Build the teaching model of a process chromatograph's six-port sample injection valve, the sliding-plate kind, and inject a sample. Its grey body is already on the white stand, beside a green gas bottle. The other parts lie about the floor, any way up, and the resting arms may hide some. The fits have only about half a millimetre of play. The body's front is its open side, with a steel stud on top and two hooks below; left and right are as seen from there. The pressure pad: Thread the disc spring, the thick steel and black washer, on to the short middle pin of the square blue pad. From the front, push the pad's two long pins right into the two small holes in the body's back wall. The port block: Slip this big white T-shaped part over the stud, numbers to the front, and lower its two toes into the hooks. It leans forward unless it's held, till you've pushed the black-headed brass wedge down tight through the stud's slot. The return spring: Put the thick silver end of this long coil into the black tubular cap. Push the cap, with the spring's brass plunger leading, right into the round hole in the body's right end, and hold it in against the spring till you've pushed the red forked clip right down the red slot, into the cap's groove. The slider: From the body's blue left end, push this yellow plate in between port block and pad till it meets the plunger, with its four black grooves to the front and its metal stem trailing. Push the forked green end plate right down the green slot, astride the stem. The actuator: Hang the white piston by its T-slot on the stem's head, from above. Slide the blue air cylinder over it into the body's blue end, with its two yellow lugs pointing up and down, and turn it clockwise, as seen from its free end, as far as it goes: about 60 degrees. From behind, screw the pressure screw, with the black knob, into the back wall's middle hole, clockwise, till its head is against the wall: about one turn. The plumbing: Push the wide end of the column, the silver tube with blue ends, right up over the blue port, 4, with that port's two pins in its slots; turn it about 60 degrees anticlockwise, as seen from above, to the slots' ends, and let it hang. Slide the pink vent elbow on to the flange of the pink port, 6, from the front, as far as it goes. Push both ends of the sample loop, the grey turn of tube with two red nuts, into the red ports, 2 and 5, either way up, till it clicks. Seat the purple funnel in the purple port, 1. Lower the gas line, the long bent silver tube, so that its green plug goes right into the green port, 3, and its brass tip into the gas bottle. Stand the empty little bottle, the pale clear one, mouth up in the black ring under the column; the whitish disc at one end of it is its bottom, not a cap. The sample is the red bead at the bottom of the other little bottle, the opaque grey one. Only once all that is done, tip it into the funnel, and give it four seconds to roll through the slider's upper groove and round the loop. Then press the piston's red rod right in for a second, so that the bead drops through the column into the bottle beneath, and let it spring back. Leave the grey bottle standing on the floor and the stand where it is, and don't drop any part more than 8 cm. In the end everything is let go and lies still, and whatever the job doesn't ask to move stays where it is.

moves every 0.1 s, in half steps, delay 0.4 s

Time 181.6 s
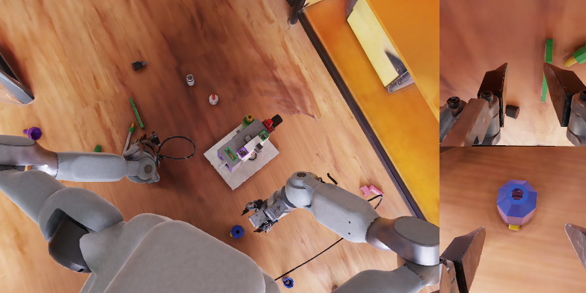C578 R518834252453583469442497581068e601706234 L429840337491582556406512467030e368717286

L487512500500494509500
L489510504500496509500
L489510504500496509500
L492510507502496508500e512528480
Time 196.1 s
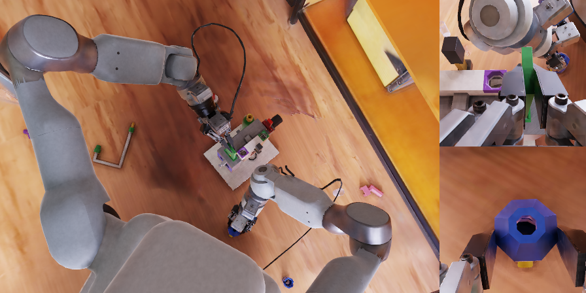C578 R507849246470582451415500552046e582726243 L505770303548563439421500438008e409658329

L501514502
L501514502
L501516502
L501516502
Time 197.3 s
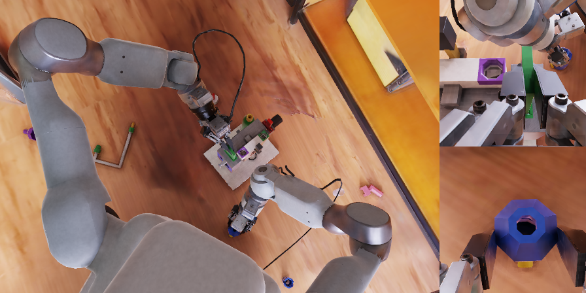C578 R507849246470582451415500552046e582726243 L505777303548563439421500438008e411662330

L499520503
L499518503e496522502
L499514503e494520501
L499512503
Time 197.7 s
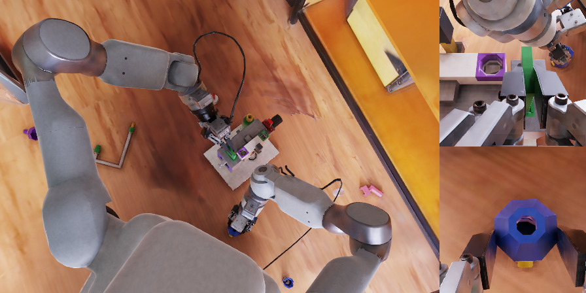C578 R507849246470582451415500552046e582726243 L505780303548564440422500438008e412664331

L499510503
L499510503
L501510502
L501508502
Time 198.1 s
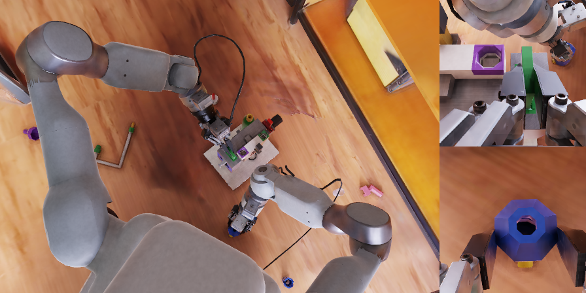C578 R507849246470582451415500552046e582726243 L505783303548564440422500438008e412667331

L499508503
L499506503e493512499
L499504503e493510499
L499504503
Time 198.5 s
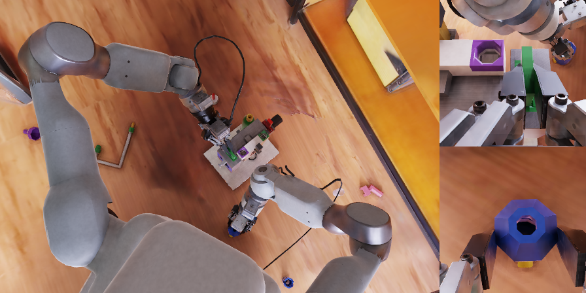C578 R507849246470582451415500552046e582726243 L505785303548564440422500438008e412668331

L499504503
L499504503
L499504503
L499504503
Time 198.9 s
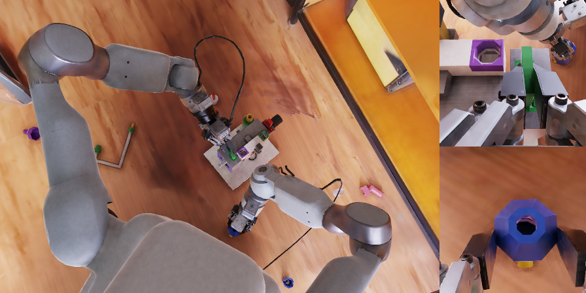C578 R507849246470582451415500552046e582726243 L505785303548563439422500438008e412669331

L499504503
L499504503
L499504503
L499504503
L499504503
L499504503
R500500500500498500517 L499504503500500500514
R500500500500498500517 L499504503500500500511
R500500500500498500515 L499504503500498500509
R500500500500500500505
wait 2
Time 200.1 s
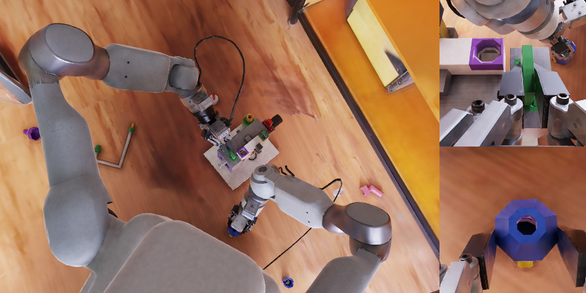C578 R507849246470582451414500552052e582726243 L505785304548564439422500438013e412669331

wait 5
R501486502 L493490508
R500472500 L486482517
R508450493500496500500 L477476537501494502500
R514436488503492501500 L467476552502488504500
R515440490503494501500 L468480554502488504500e452496483
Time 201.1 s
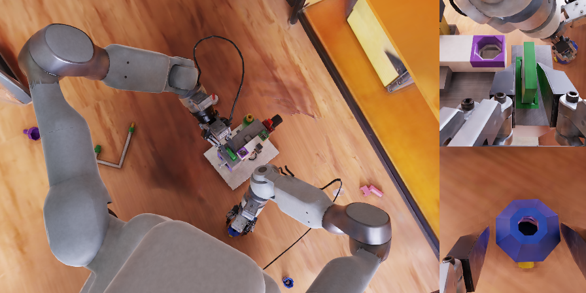C578 R507849246470582451414500552061e583725243 L505785304548563440422500437018e411669331

R531466474504488500495 L477500545502482504540e458506486
R548486458504480500495 L485518540502476504540
R555494447504478498500e527468490 L481528533501476506529
R531496469502488499500e513476500 L489518517500486504510
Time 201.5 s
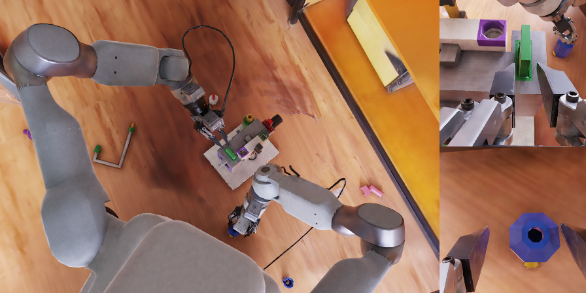C578 R509839244472583451413499550061e588720242 L499781311550564442425498434018e405667329

R533496468502488499500 L494518519499484503500
R546496459504482500500 L495526528500478504500
R555496447504480500500 L488534532499476507500
R530496468503488501500 L494520519500484504500
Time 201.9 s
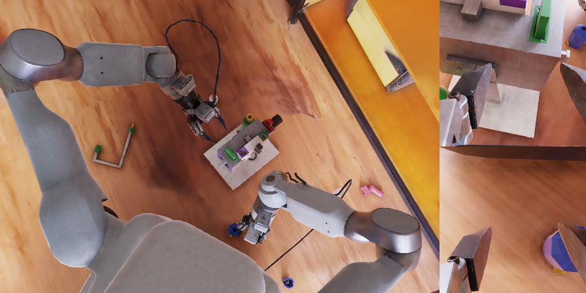C578 R518837237478584451408499539057e594714239 L496785319555567451436497423057e399668327

R530494468503488501500e512476498 L498522522500484504500e488516495
R545496462504480500500e516468496 L503530526500478504500e491520496
R561496449504478498500 L504536532500474504500
R532496467502488499500 L502522520499486503500
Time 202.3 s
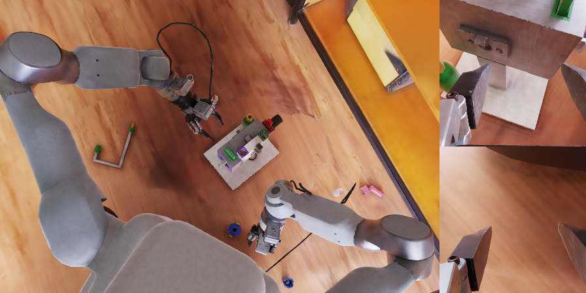C578 R527836230484586452404499528057e598710236 L494790324560569459447495415058e396670326

R531494465502488499500 L504524520500486504500
R544496460504482500500e514470492 L510532531500478504500
R555496447504480498500e518464490 L510540531498476505500
R536496467502488499500 L503526519498486505500
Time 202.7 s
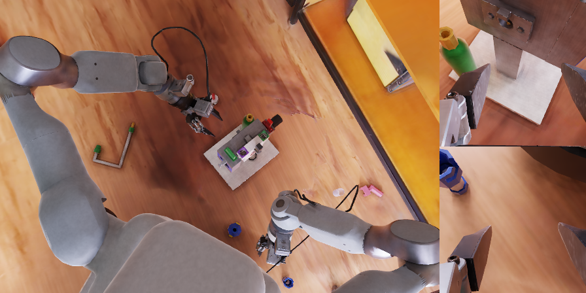C578 R536836222491588453401498517057e601705233 L494796328562571468460493409058e395673325

R532494467502488499500 L506524519500486504500
R547496461504482500500 L512532530500478504500e503526501
R553494446504480498500e515468490 L509542529498476505500e505532502
R533496464502488499500e503474510 L506524519499484503500
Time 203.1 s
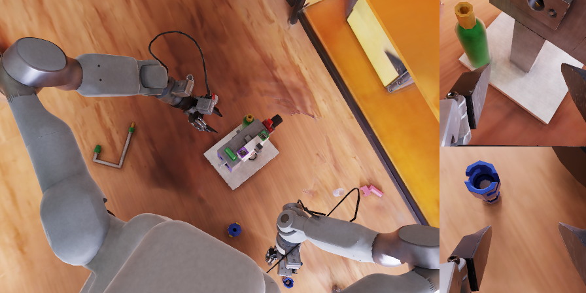C578 R545836215497589455400499505057e604701231 L495802333564573476473492404058e397676326

R508496486 L505532527498480505500
L511546542498468508500
L506536524498480505500
Re493492520 L502534524497478504500
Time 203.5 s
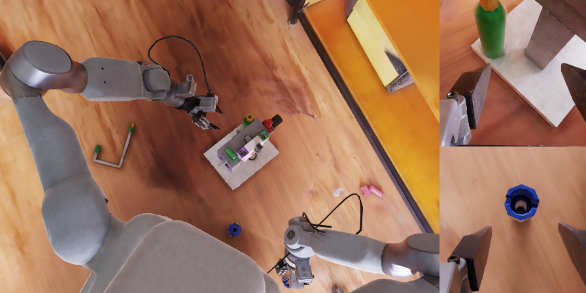C578 R554835207502591458400500494057e607697227 L497808338564576485487490401058e398680326

Re493492524 L501544540497466506500
L500552538496464509500
L502550538496464509500
L499546535496464509500e509542495
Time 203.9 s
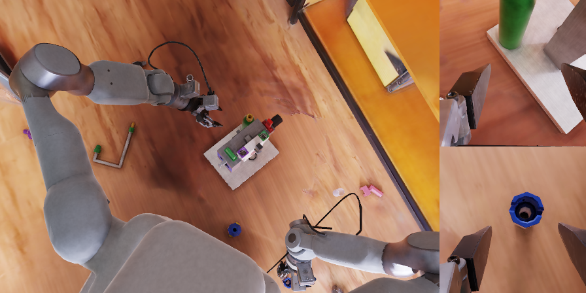C578 R554835207503591458400500493057e606695229 L498816344562578494505489401058e401684327

L498544533494464510500e505542493
Re493494517 L497538529493462508500
Re493492520 L499536528495462507500
L496534523496464509500
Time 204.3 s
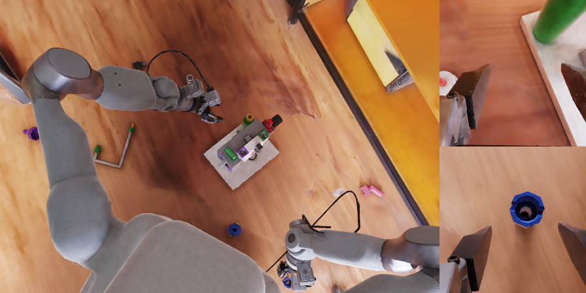C578 R555835207503591458400500492057e605694232 L497826352557582508532487406058e404690328

L497530520496464509500
L500524516495464507500
L499522514493464508500
L500518512493464508500
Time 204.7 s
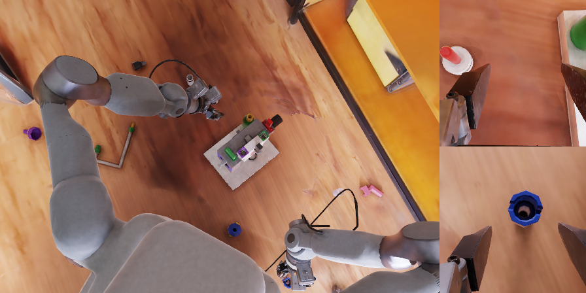C578 R554835207503591458400500492057e605694234 L496834358547586519558486420058e406698327

L504512511493464508500e514532492
Re496494514 L506508511492464507500e513534491
Re494494515 L506506511491462505500
L503506514491462505500
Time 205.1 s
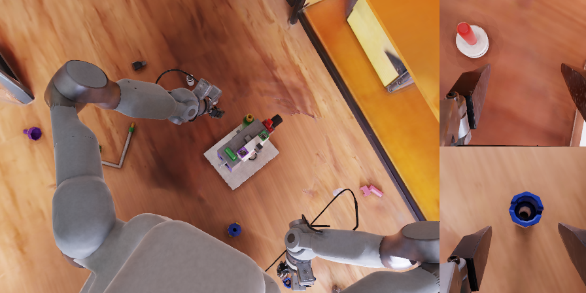C578 R554835207503591458400500492057e605694234 L494839361534590526578488439058e410703326

L504506516491464505500
L503504521489464506500
L500504525489462506500
L497506531489462504500
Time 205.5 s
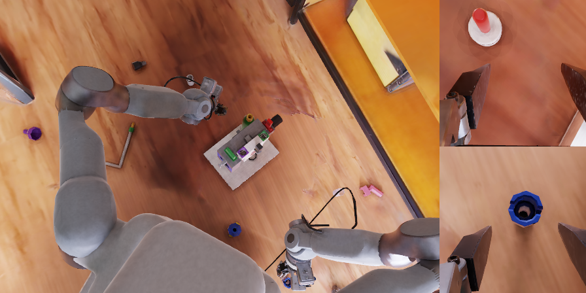C578 R554835207503591458400500492057e604693236 L494842362522594528592490463058e413709325

L495508532489462504500
L491508534489466506500e531528490
L494506531490472503500e528528489
L495508523492474502500
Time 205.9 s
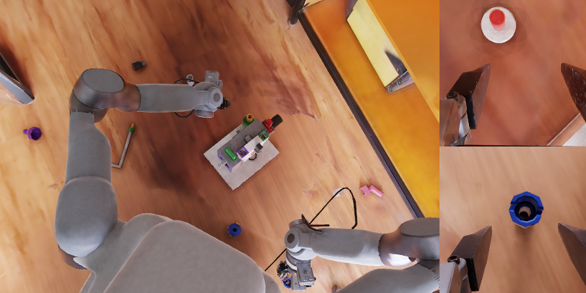C578 R554835207503591458400500492057e604693236 L494843365511597524599492490058e419712325

Re495496512 L494506522493480504500
Re495496512 L498506517494484501500
L494504519494484501500
L493504517495484503500e520524487
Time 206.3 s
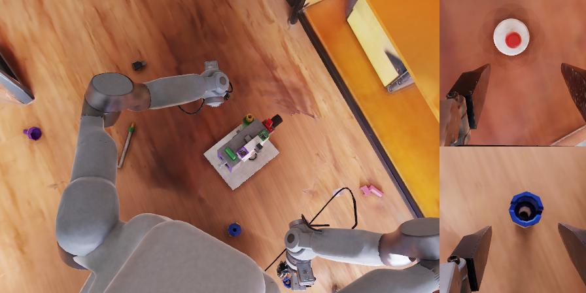C578 R554835207503591458400500492057e604693236 L492844370503598517599495513058e425717323

L498504517495484503500e521526484
L501504506496490500500
L500502504
hold
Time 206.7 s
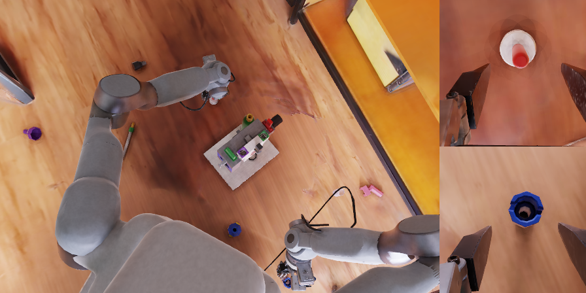C578 R554835207503591458400500492057e603692237 L491845374499599513597498524058e429719323

hold
hold
hold
hold
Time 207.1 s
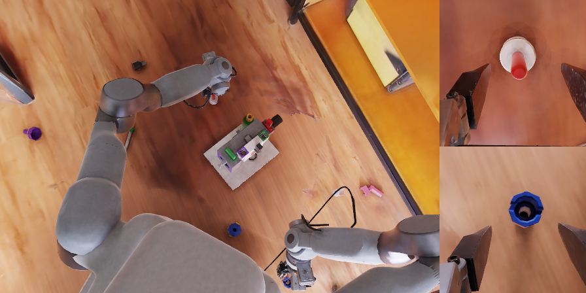C578 R554835207503591458400500492057e603692237 L491846375498599511596499529058e431721321

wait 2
R503506496496518500500 L498502496513508500500
R502514492494534501500 L496506493528518501500
R509520495496538500500 L496512480530524502500
R505520493493538499500 L502512474529526503500
R506520494493538499500 L499510478529524503500
R506520494496538500500 L497510479530524500500
R504528486496532500500 L496512480530524502500
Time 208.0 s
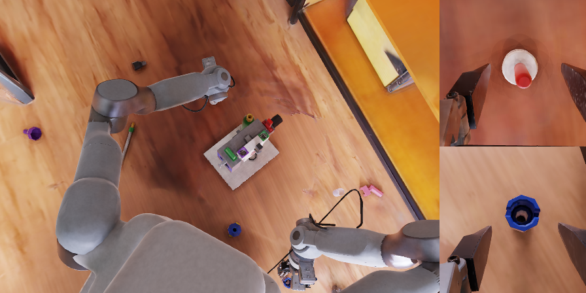C578 R554836205495589455400499508057e605693234 L490846376498597525597496522058e427722321

R499538482496524500500e496526493 L493514479529524503500
R498534483497512499500e491526505 L497514479529524503500e481524478
R500526484 L490512482530522502500e483528477
R498514492 L490520482528520501500
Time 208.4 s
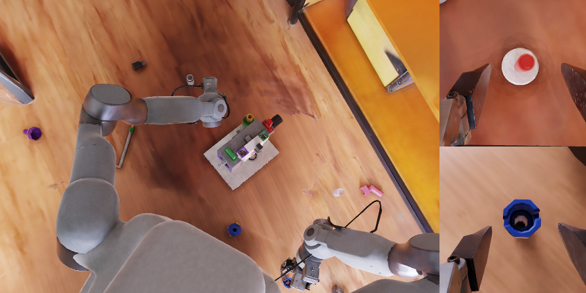C578 R554840204482587454406499534057e607695227 L490848375503588547600494504058e421723319

R499506498 L493522492527520504500
L496524505515512503500
L499522510
L497514520
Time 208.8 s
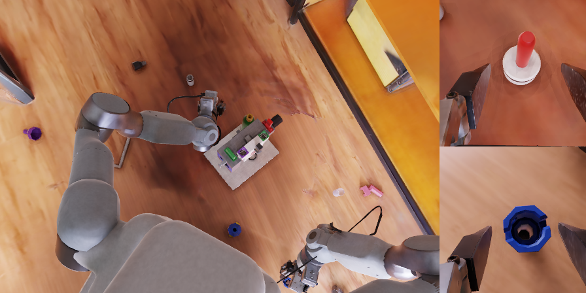C578 R554846201479586454409500542057e606699227 L490849373512575565599496486058e418727315

L501512515
L500512512
L500506509
L500506509
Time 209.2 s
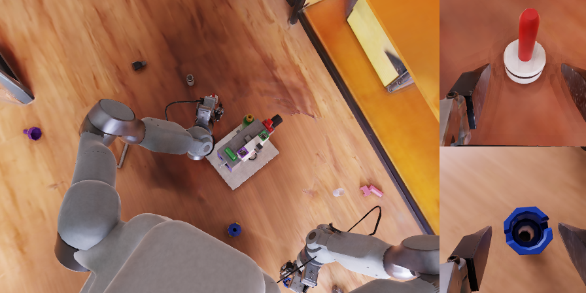C578 R554846201479586454409500542057e606699227 L489853373516569570598499479058e420731313

L503508510
L500508509
R500500500500500500460 L498506505500500500460
R500500500500500500460 L498502501500500500460
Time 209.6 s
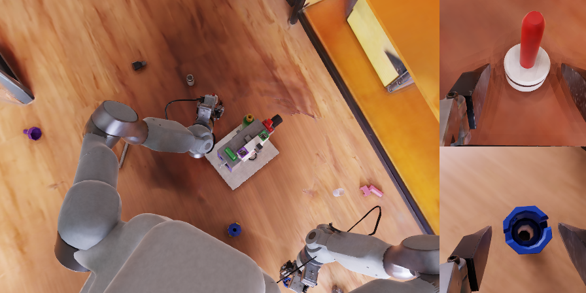C578 R553846201479586454409500542057e606699227 L490855376516569571598499479058e422732312

R500500500500500500460 L500500500500500500460
R500500500500500500467 L500500500500500500466
R500500500500500500467 L502500499500500500466
R500500500500500500467 L502500499500500500466
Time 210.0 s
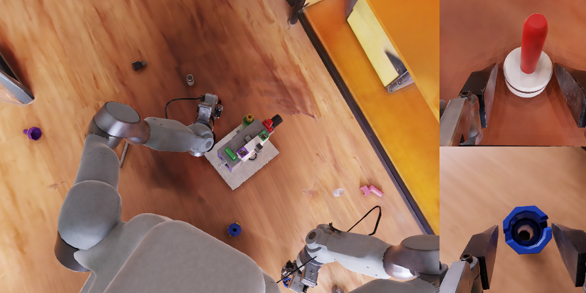C578 R553846201479586454409500542040e606699227 L490856377516569571598499479041e423733312

hold
hold
hold
hold
